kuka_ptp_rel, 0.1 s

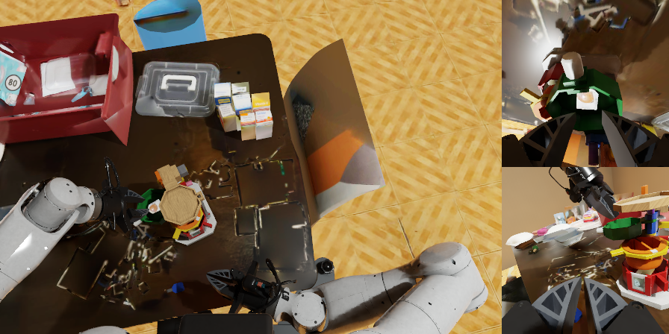R joints -25 -39 -46 -130 46 -27 -30, 193 70 159, 36 91 -20, 89 -40 -22, 4. L joints 47 -2 -33 -113 132 -36 43, 374 262 182, 25 -46 -85, 85 52 -3, 38. Camera 69 -40 1194, 38 2 -92, 1 -100 -1

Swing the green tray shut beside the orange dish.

R: GRIP(3.1)
L: PTP_REL {A1 0.63, A2 -0.06, A3 -0.61, A4 0.00, A5 0.04, A6 -0.06, A7 0.00}
L: GRIP(38.2)
